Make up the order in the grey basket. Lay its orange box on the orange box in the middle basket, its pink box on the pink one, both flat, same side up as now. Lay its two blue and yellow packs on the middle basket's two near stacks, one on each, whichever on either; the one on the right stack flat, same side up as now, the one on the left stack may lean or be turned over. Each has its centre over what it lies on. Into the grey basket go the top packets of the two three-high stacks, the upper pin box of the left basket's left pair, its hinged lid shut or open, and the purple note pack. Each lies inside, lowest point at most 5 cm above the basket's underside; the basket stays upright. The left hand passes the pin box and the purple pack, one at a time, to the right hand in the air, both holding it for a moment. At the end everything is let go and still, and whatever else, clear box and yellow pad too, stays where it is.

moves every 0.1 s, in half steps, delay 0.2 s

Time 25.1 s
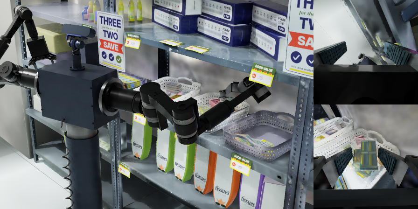C522 R589688742492555583599511502060 L346687847515596525597481514086 E500524

R599510416497516502490
R592528416489514497490
R585544413484512496490
R567558414475510494490
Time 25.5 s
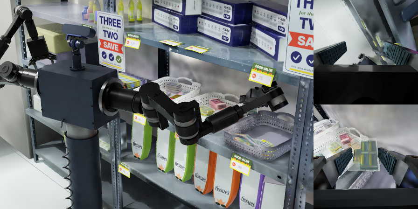C522 R614690721503557582599511488060 L346687847515596525597481514086 E500524

R552570417469508491490
R537560438478506490490
R523550458489506493490
R512542481493502497490
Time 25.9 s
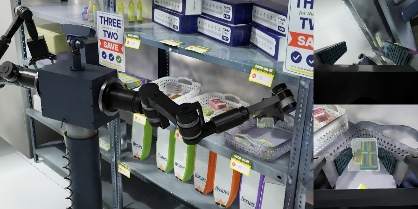C522 R625702706511570571598503482060 L346687847515596525597481514086 E500524

R504536502
R501520506500500500514
R500506500500502500514
R500500500500502500511
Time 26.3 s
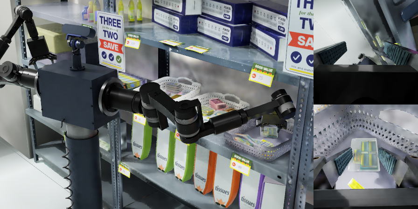C522 R627710702514573567598500480061 L346687847515596525597481514086 E500524

hold
hold
hold
R497484495503500501500
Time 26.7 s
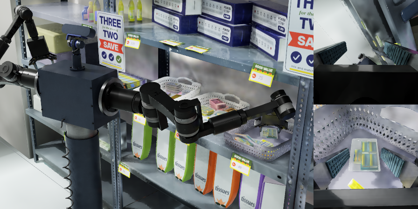C522 R627710702514573567598500480071 L346687847515596525597481514086 E500524

R495470491
R470476478510502501500
R446488465519506500500
R436486441514496503500
R434476423504484507500
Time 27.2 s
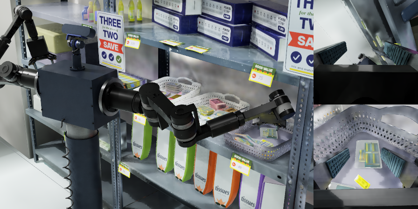C522 R621706699514568572598502479071 L346687847515596525597481514086 E500524

R435470425498476508510
R436472429495472508510
R437478440491472508508
R437484447487474510500
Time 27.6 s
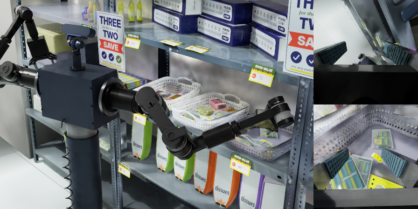C522 R607703683500569573599508492075 L346687847515596525597481514086 E500524

R455496469491484508500
R474506492494490506500
R487506498497496502500
R497502499
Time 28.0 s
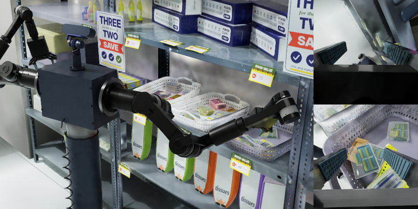C522 R596701674484573566599514508079 L346687847515596525597481514086 E500524

hold
hold
hold
R500506507
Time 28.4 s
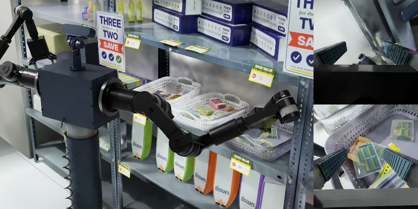C522 R595701674484574566599514508079 L346687847515596525597481514086 E500524

R498514515499502503500
R497518511497502502500
R499520506
R498518504496500500500
R498518501
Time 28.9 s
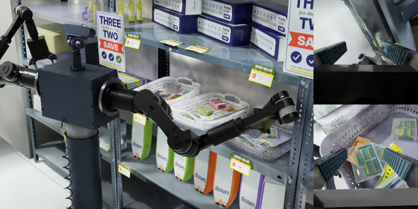C522 R595704676484574565599515507079 L346687847515596525597481514086 E500524

R498510501497500499473
R500504500497500499473
R501500502500500500480
R500500500500500500486
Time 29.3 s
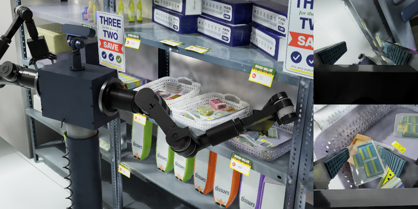C522 R595706677484575564599515507070 L346687847515596525597481514086 E500524

R500500500500500500486
R500500500500500500486
R501484497504500500490
R501466494509500499490
R483448518524494497490
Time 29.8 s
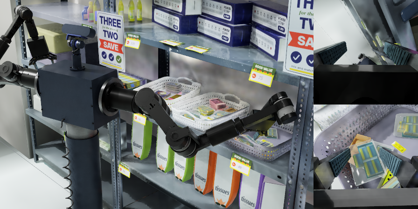C522 R595706676484575564599515507067 L346687847515596525597481514086 E500524

R463438544536488494490
R451438565539484495490
R444436584539482495490
R435442589533480501490
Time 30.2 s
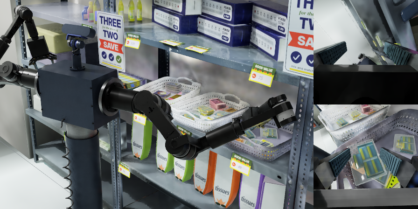C522 R590695683482562576598510515067 L346687847515596525597481514086 E500524

R431452590526480505490
R421472593513478510490
R413486596504476514490
R411506597494478509490
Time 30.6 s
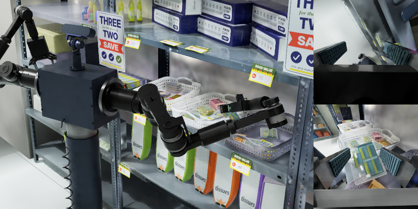C522 R573682705467542585594506534067 L346687847515596525597481514086 E500524

R411522597486480504490
R417538593481484495490
R420548591477488489490
R424552587479488480490
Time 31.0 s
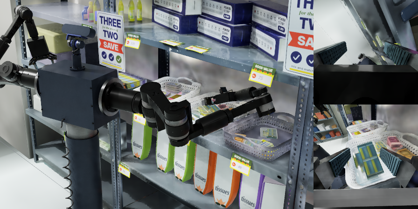C522 R555686726454548575588512546067 L346687847515596525597481514086 E500524

R426554583480488475490
R444550562482490478490
R460542546483490480490
R478534525484494486490
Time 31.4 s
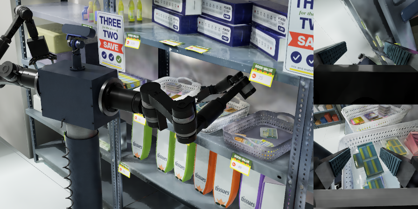C522 R541696741457564563586508550067 L346687847515596525597481514086 E500524

R488528512487496489490
R496516505492498495514
R498504501499498498513
R497500499500500500511
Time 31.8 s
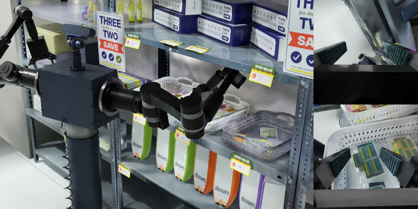C522 R537703747462575554585505553068 L346687847515596525597481514086 E500524

hold
hold
hold
R510486497508500505500
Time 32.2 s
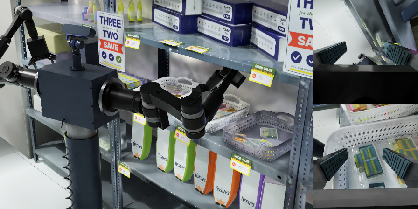C522 R537703747462575554585505553078 L346687847515596525597481514086 E500524

R519470493513502511500
R551480488509492511500
R577494484507478508500
R582498485505466504500
R580496486503458501500
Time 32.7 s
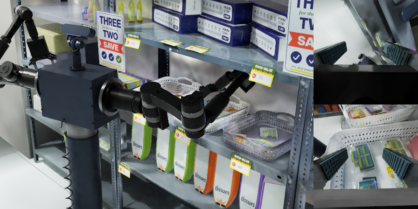C522 R546699744455568558581505558078 L346687847515596525597481514086 E500524

R573496488503458501500
R567496491504460500500
R566498492503468498500
R562500495502474499500
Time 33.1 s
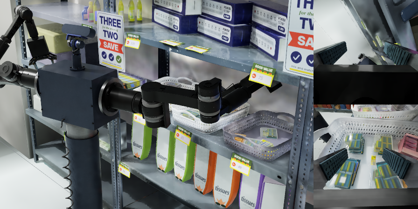C522 R565698740438566542557501582078 L346687847515596525597481514086 E500524

R560500498500484496500
R560502503497494495500
R540508504496502493500
R517516508495508491500
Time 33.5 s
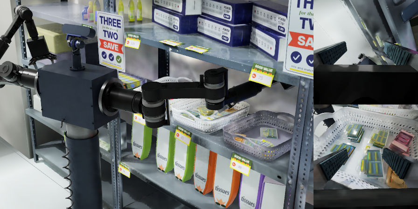C522 R580699739435568534546500589078 L346687847515596525597481514086 E500524

R509510504497504495500
hold
hold
hold
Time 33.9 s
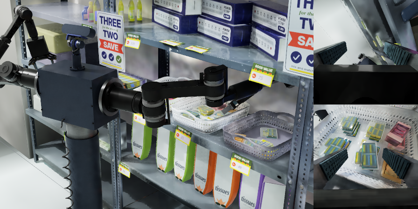C522 R582701740438571534549501587078 L346687847515596525597481514086 E500524

hold
R503506501501504497500
R505514504500506496500
R502518503497504495500
R497518502497500495500
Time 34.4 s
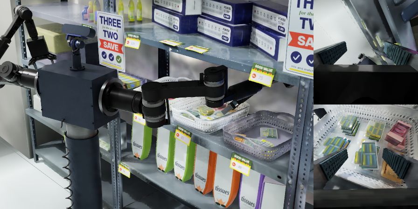C522 R582702741440572534550500587078 L346687847515596525597481514086 E500524

R496516500497500495500
R497514502
R498508501499500498476
R500504500499500498476
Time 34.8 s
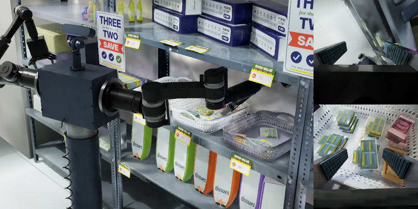C522 R582705742443575534551499586078 L346687847515596525597481514086 E500524

R500502500500500500483
R500500500500500500491
R500500500500500500491
R500500500500500500491
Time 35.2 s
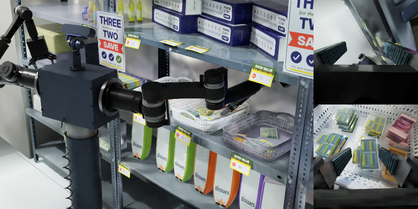C522 R581705742443575534551500586063 L346687847515596525597481514086 E500524

R503486498502500503490
R509470495505500509490
R509454504514504515490
R507442512522508521490
R523434503524524520490
R541430494523540519490
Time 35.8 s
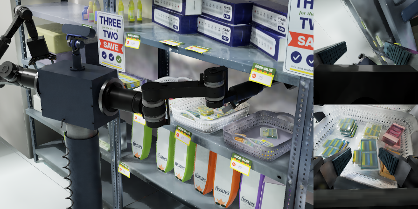C522 R583698742438567541553498585063 L346687847515596525597481514086 E500524

R559452474514550512490
R572478456502554508490
R575492447497556507490
R575502443495556508490
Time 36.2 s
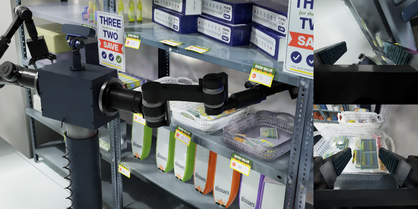C522 R595687738451554568580497560063 L346687847515596525597481514086 E500524

R574510441494554506490
R573514439493554507490
R572524433491554505490
R568532428489554505490
